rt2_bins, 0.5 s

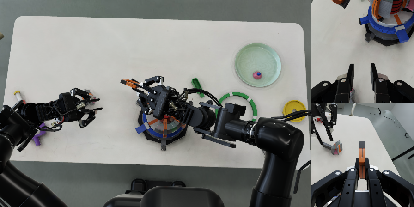R 426 105 266, 44 75 -49, 89 -30 35, 12. L 379 247 173, 32 -62 -72, -94 -32 -13, 29. Camera 140 29 1358, 21 1 -98, 5 -100 0

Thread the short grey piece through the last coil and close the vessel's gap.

0 100 152 100 142 152 117 255 128 158 103 132 142 161 168
